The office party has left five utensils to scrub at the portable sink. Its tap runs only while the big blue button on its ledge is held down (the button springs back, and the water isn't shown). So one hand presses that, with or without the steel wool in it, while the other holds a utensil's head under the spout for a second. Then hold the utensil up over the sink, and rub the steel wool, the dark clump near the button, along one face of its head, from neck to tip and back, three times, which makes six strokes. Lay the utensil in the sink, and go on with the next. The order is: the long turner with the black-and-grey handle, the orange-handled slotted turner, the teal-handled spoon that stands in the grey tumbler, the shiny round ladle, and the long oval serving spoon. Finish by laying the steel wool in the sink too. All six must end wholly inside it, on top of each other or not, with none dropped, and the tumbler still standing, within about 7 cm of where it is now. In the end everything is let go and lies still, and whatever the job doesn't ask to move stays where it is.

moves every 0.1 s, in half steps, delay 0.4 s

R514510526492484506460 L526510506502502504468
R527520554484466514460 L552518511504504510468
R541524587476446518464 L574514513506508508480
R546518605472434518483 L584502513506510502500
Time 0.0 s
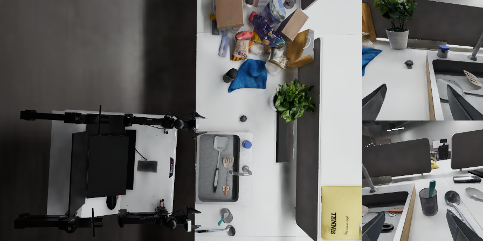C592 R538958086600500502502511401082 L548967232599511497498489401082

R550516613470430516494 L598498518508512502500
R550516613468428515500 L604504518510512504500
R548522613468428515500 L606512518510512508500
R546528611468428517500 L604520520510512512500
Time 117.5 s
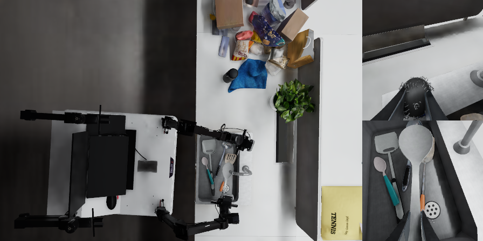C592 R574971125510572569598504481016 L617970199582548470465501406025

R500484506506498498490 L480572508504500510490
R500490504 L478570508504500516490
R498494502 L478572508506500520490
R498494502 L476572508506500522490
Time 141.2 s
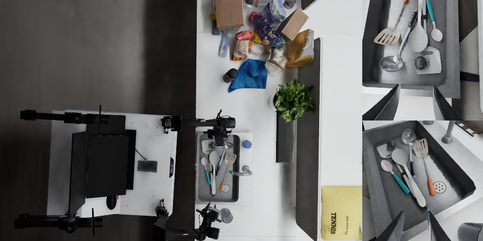C592 R555965109533562571590502456035 L561962210501582443400499497047

hold
hold
hold
hold
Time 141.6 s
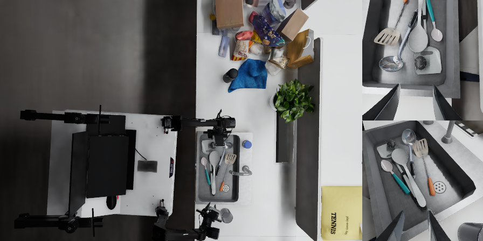C592 R555965109533562571590502456035 L561962210501582443400499497047

done
